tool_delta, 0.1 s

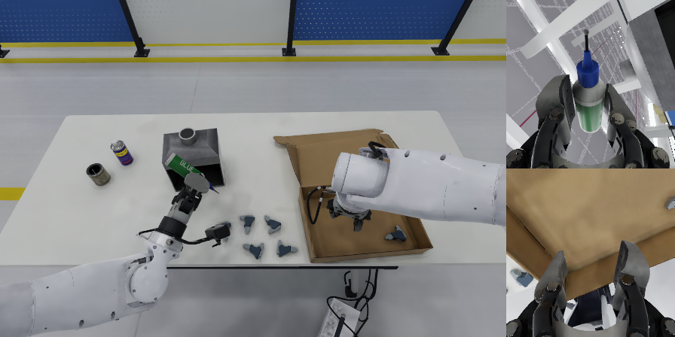R 231 675 319, 13 98 14, 93 -8 -35, 55. L -147 563 373, 36 -15 92, -48 82 32, 34. Camera 774, -2 81 58, 100 2 0

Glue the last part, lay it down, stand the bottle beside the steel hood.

R510532504497502512501 L500500500500500500466
